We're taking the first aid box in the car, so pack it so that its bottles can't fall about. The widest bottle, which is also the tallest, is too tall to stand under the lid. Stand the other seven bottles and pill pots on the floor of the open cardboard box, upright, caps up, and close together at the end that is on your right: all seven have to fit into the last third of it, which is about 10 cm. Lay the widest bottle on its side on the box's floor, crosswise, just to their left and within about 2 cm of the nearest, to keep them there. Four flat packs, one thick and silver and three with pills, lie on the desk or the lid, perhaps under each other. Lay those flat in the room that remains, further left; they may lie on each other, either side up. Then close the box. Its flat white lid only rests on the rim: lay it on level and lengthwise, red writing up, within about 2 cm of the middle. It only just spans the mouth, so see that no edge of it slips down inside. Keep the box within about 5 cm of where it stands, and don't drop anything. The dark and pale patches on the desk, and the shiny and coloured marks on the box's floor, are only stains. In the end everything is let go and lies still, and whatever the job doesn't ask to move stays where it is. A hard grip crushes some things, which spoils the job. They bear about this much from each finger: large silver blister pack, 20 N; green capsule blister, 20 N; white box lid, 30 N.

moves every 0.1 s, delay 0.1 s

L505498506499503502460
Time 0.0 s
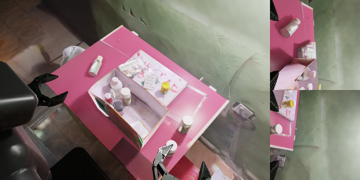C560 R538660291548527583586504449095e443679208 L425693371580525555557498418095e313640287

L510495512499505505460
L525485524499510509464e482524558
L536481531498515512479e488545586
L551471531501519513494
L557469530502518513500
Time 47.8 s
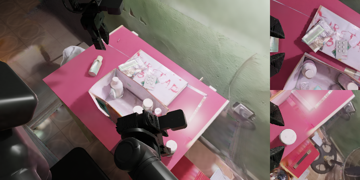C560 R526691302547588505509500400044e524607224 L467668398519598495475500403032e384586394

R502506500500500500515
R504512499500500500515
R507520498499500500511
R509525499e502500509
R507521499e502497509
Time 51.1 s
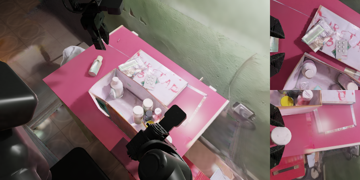C560 R524688304531590532572500431038e517605205 L467668398519598495475500403032e384586393

R501466510503472498490
R500467508502472499490
R501468508502471499490
R500468509502471498490
R499468508501471498490
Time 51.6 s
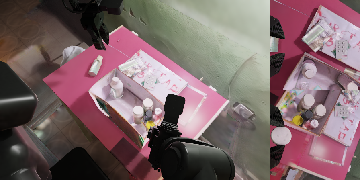C560 R521674308508589545598501479038e515601204 L467668398519598495475500403032e384586393

R497469508501471499490e503493507
R497469507501471498490e503497506
R493474506501470500490
R491475505500469500490
R490473505500467500490
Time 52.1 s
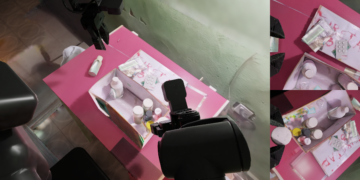C560 R519660311484588544595501533038e516597207 L467668398519598495475500403032e384586393

R491472505501467499490
R494474504501470499490
R495474504500471500490
R495474505500471500490
R496475506500470499490e509496525
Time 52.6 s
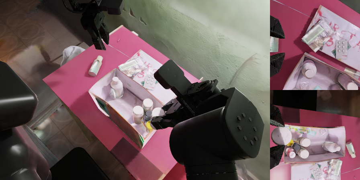C560 R514646313462588528560500580038e518594213 L467668398519598495475500403032e384586393

R495482506500470499490e510499529
R492488508500470501490
R491502508499470501490
R490511509500470500490
R488519509500470500490
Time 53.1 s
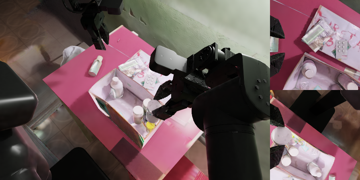C560 R509643315453588504507500600038e523593229 L467668398519598495475500403032e384586393

R487521510500470500490
R487523510499470501490
R487523510499470501490
R486523510499470500490
R486522510499469500490
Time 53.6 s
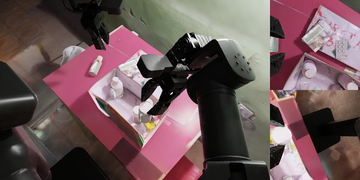C560 R504653319459588478453500588038e524596251 L467668398519598495475500403032e384586393

R486522511500469501490e485486554
R489521510499470499490
R491518510499472497490
R491518509500472498490
R494513507500480498490
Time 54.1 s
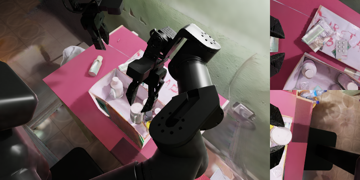C560 R497664324474588460414498551038e517594275 L467668398519598495475500403032e384586393

R497508505499488498490
R499502503500494499490e490496512
hold
R501498501
R501499501
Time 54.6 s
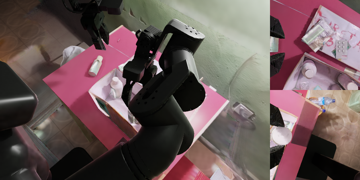C560 R496667325480588457409500541038e512593283 L467668398519598495475500403032e384586393

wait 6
R500504500
R501508500
R500520500
R499530500
R497537499e499521509
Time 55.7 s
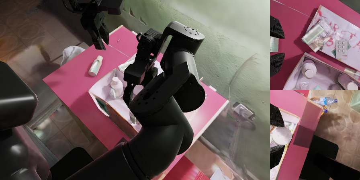C560 R497673325482589458409501541038e512597284 L467668398519598495475500403032e384586393

R497539499e499524509
R499540499
R497541499
R496537499
R496531499
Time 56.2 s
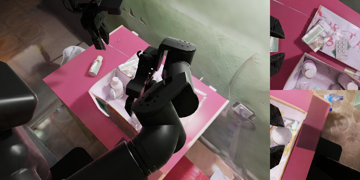C560 R497692325482589457409501541038e511608288 L467668398519598495475500403032e384586393

R496523500
R496517499
R497510500
R497507500
R498504500
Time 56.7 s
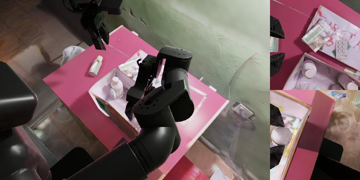C560 R497699325481588457409501541038e511614289 L467668398519598495475500403032e384586393

R498502499
hold
R498501500
R498501500
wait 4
R499500500500500500514 L500500500500500500527
R500500500500500500507 L500500500500500500527
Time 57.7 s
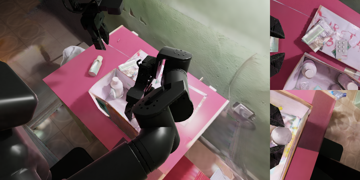C560 R496700325481588457409500541038e510615289 L467668398519598495475500403037e384586393

R500500500500500500505 L500500500500500500521
L500500500500500500509
hold
hold
hold
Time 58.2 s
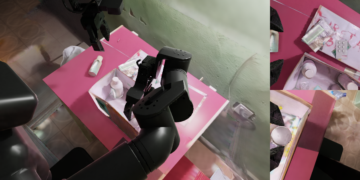C560 R496700325481588457409500541044e511613288 L467668398519598495475500403059e384586394

hold
R501491502 L498503501499496501500
R502483505501500499500 L497506502497493501500
R504465505507500496500 L494514505495486502500
R504449504511500495500 L490520507493480503500e502506502
R505436502516500494500 L488524510491476503500e501507502
R503437499517500492500e518450446 L487525513491474503500
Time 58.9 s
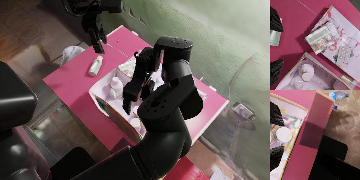C560 R496683327486594469409500542044e515600280 L464675399518598490502489401059e385589395

R501450498514500494500e513467456 L486526514490473503500
R500467498510500497500 L484528514490473504500
R500485498504500498500 L484528513490472504500
R501494500 L484529512490473504500
R500499500 L483529513490473504500
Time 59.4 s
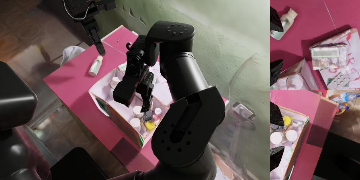C560 R496668326492598482409500542044e518588266 L458687404520596481549473417059e382595397

L483529512490473505500
L483529512491473505500
L483529511491474504500
L483527509491476504500
L484526507491477504500
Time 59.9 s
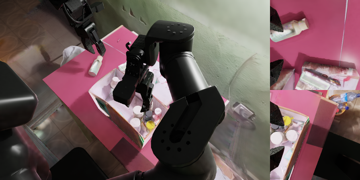C560 R496668326492598482409500542044e518588266 L452700410525594475582466455059e375602398

L488519505493484503500e484517502
L490514502496490502500e480526502
L498506500498495500500
L500502497
L501500498
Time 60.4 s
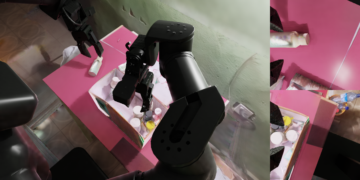C560 R496668326492598482409500542044e518588266 L449705412527593474590466472059e369609399

hold
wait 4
L499506500
L498513500
L498522500
L498527501
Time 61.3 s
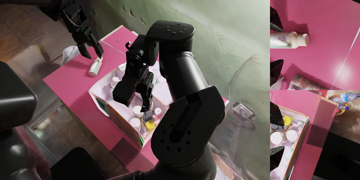C560 R496668326492598482409500542044e518588266 L449710412527593474590466472059e370611399

L498522500e502518500
L499516500e499516500
L501508500
L500503500
hold
